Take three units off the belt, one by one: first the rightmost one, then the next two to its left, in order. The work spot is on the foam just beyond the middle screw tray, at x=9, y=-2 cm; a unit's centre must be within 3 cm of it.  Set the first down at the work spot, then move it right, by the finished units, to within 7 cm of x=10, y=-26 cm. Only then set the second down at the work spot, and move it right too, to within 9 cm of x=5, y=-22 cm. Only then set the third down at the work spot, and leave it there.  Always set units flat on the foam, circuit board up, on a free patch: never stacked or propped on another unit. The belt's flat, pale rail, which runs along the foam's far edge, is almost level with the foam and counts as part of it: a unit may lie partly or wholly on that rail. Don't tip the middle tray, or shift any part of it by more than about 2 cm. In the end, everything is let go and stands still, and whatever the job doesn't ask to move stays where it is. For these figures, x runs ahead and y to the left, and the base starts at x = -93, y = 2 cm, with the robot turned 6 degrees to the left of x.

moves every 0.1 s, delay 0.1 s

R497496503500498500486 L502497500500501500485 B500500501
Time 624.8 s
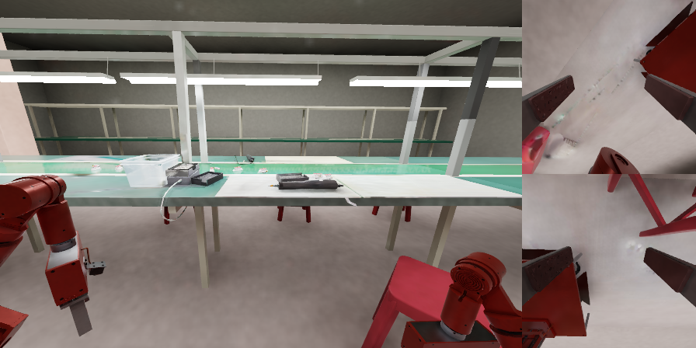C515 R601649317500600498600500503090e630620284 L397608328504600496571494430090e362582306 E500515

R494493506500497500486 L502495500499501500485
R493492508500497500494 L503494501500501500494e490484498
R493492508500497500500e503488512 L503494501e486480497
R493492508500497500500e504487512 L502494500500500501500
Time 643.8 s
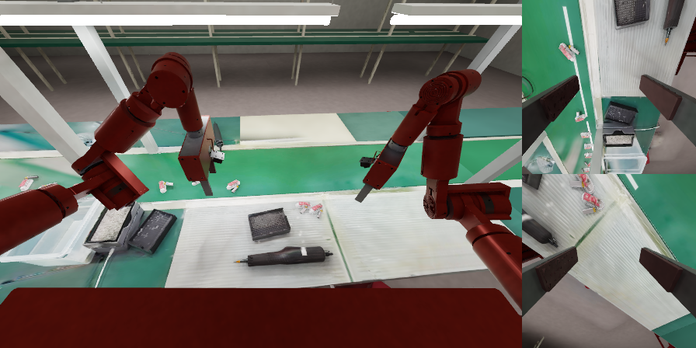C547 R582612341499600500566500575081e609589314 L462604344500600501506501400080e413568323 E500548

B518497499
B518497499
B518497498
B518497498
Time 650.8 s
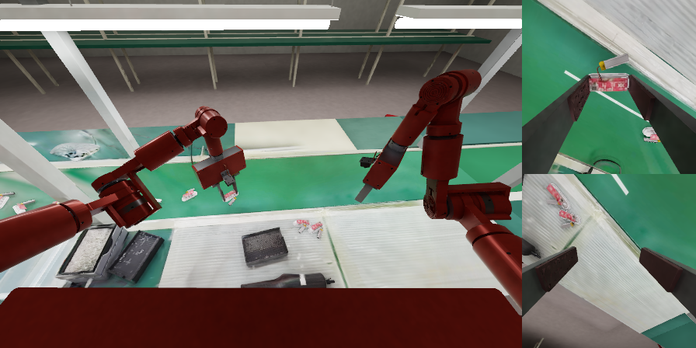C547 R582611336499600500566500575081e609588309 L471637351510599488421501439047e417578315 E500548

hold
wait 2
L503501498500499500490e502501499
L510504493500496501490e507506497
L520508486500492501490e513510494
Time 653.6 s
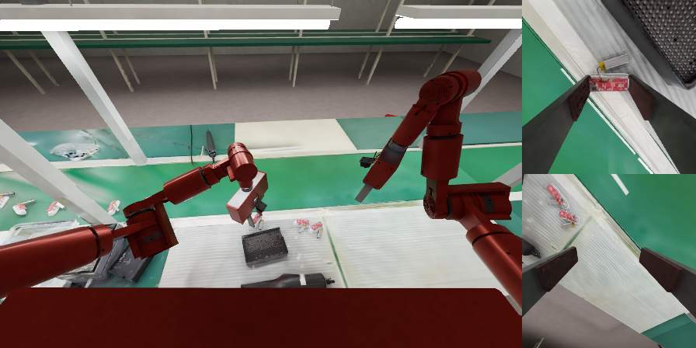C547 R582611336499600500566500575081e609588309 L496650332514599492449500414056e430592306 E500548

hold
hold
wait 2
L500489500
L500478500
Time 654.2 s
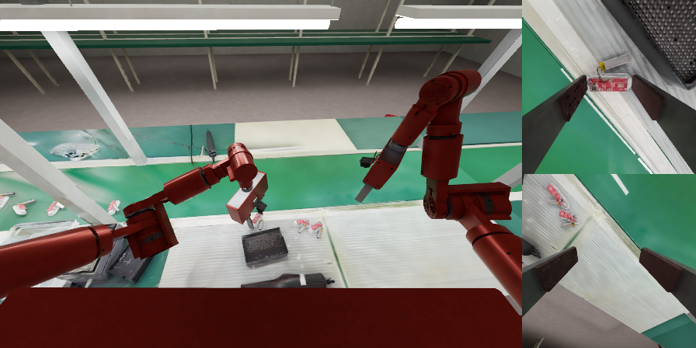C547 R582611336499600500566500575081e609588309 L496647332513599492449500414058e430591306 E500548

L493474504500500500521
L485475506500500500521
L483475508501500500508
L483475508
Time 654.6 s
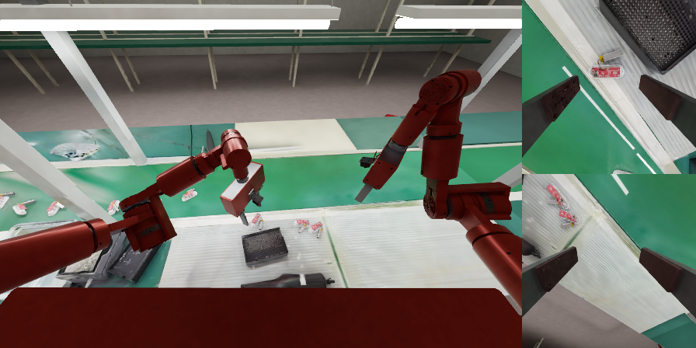C547 R582611336499600500566500575081e609588309 L490637334514599493449501414079e428587309 E500548

L490486504e489489509
L498496501e493493505
hold
hold
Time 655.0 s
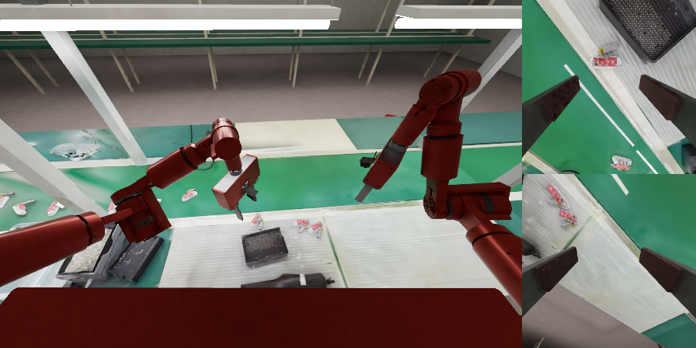C547 R582611336499600500566500575081e609588309 L489634335514599493449501414079e425585311 E500548

hold
L497500502e498500500
L490501507500502500500e495501501
L482503514500504500500e490502502
L473505520500504500500e486502502
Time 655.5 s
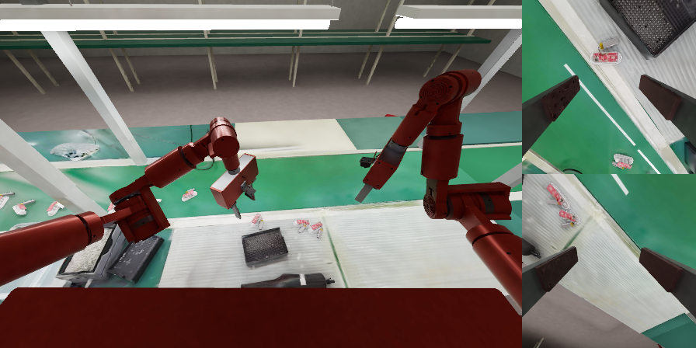C547 R582611336499600500566500575081e609588309 L485635338514599492446501416079e422585311 E500548

L464505523500505501500e482503502
L457506525500507501500e479503502
L452506525500508500500e477504501
L447506524500507500500e475504501
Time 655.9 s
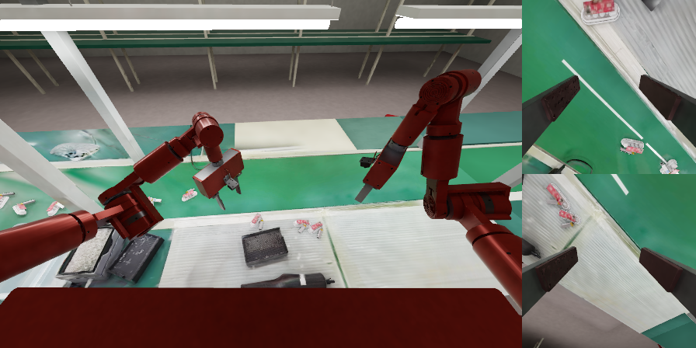C547 R582611336499600500566500575081e609588309 L468637349512599491437501422079e414587312 E500548

L445506522500507501500e475503500
L444505519500508500500e476502500
L446504516500508500500e476502499
L450504512499507500500e479501499
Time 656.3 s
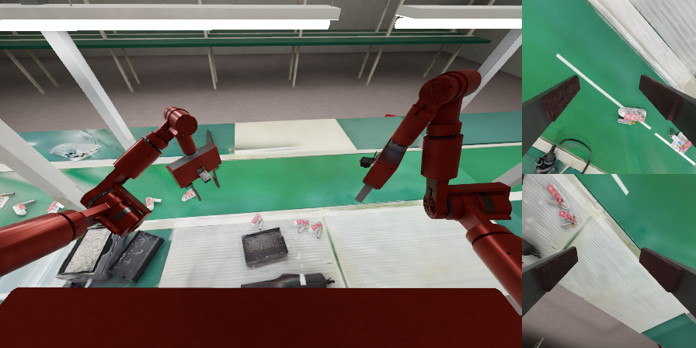C547 R582611336499600500566500575081e609588309 L444639357511599490428501431079e404588312 E500548

L455503509499506500500e482501499
L463502506500505500500e484501498
L473501504500503500500e488501498
L484500502e493500499
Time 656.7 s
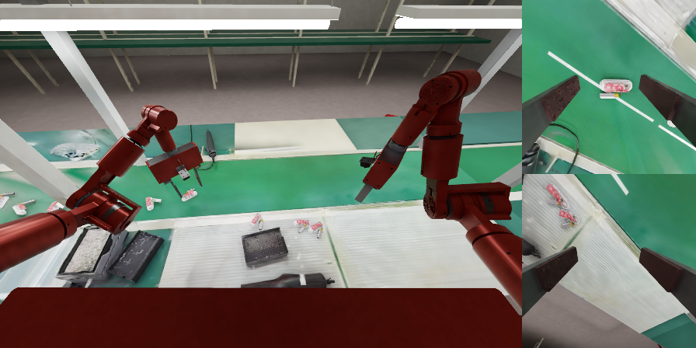C547 R582611336499600500566500575081e609588309 L428640360510599489423501436079e398588312 E500548

L494500501e497500500
hold
hold
hold
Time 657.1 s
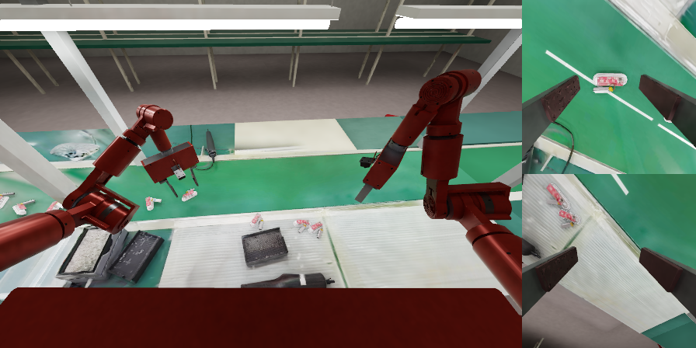C547 R582611336499600500566500575081e607589309 L427641361510599489423500436079e397589312 E500548

hold
R491503503500499501500e494502500
R466514510501498502500e478507500
R433527515502496504500e458514498
R406537513503494505500e442518493
R388542505504493506500e431519486
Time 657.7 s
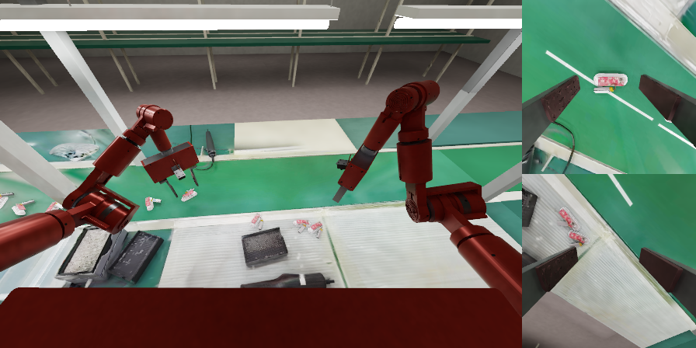C547 R550624342492600504561502579081e589594306 L427641361510599489423500436079e397589312 E500548

R379542495505492507500e427517478
R380537483505492507500e430513472
R392528475505492506500e438508470
R415518475505493505500e453504474
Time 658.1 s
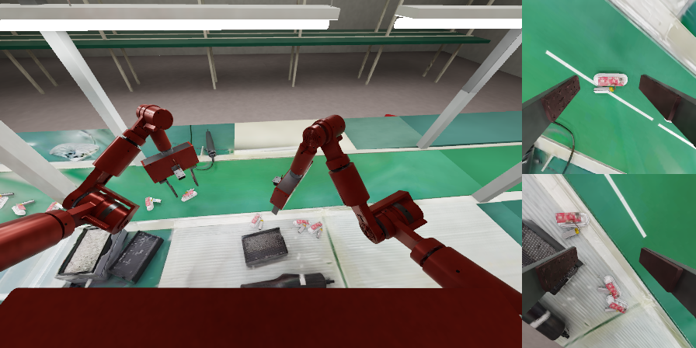C547 R507637337483598509553501585081e567599299 L427641360510599489423500436079e397589311 E500548

R449509482503496503500e472502483
R481503493e490500493
R496500499
hold
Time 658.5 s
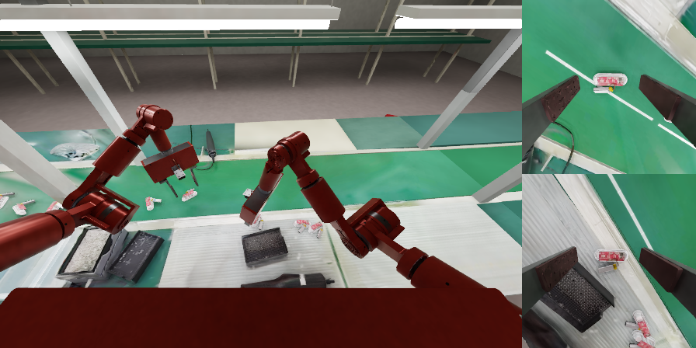C547 R494639333480597511550500587081e557600293 L427641360510599489423500436079e397589311 E500548

hold
hold
R501506501500500500480
R502512501500500501480
R502514501500501500492
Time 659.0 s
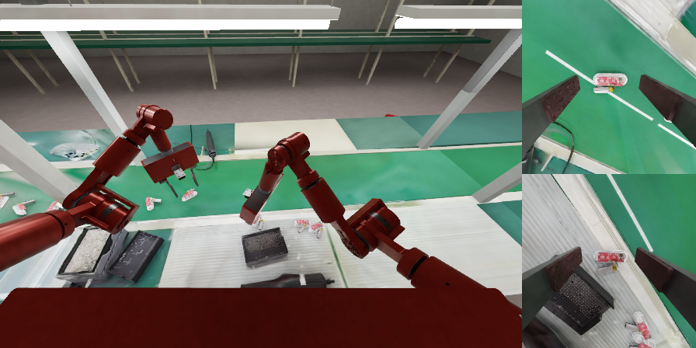C547 R495642333480597511551501586064e557601293 L427641360510599489423500436079e397589311 E500548

R502512501
R501512500
R500514500
R500511500e508503502
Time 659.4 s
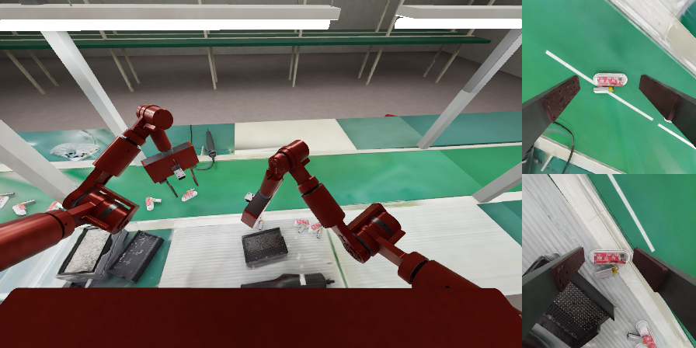C547 R495648333480597511551500586063e559603292 L427641360510599489423500436079e397589312 E500548

R501507500e508501504
R501505501
R500502500500500500471
R500500500500500500471
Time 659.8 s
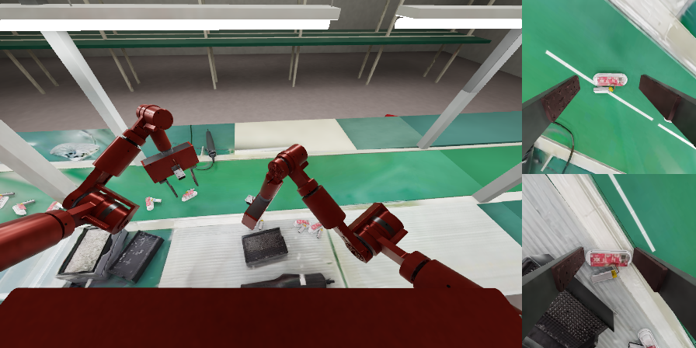C547 R495649333480597511551500586048e560604292 L427641360510599489423500436079e397589312 E500548

R500500500500500500486
R500500500500500500487
R500500500500500500487
R500500500500500500487
R500492500
R500483500
R507478500
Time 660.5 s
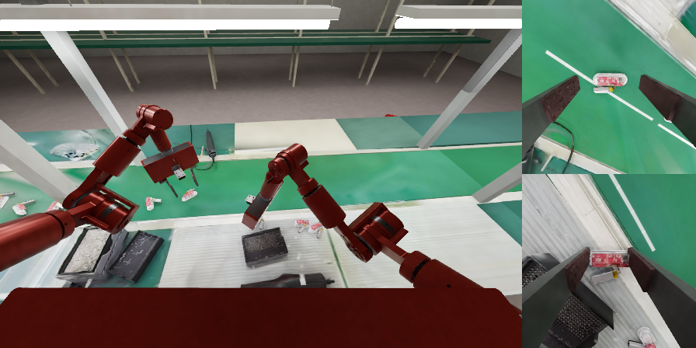C547 R496647334481598511551500586047e561603293 L427641360510599489423500436079e397589311 E500548

R514476499
R517476499
R516476499
R509486500
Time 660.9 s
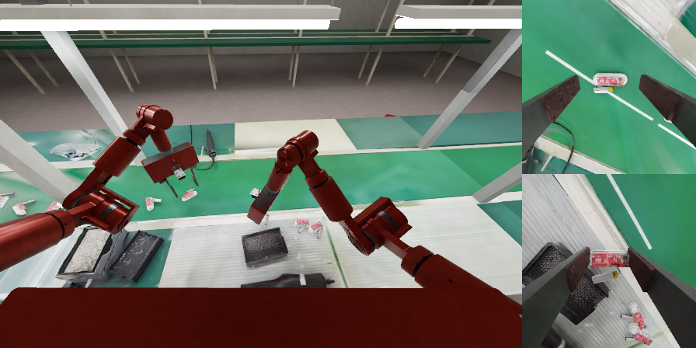C547 R502636333481597511551500586047e563601296 L427641360510599489423500436079e397589312 E500548

R503496501e505498504
hold
hold
hold
